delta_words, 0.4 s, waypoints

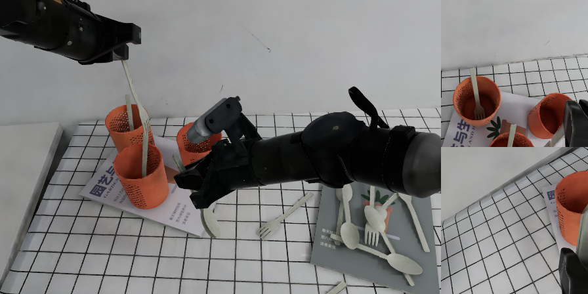R -66 381 287, -81 52 26, 44 25 87, 9. L -159 247 420, 25 67 70, 97 -15 -20, 1. Camera 580, -3 74 67, 100 4 0

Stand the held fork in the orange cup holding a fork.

R right 0 tipaway 0 close 9 L left 53 down 12 away 108 tipaway 2 ccw 5 tipleft 8 close 1
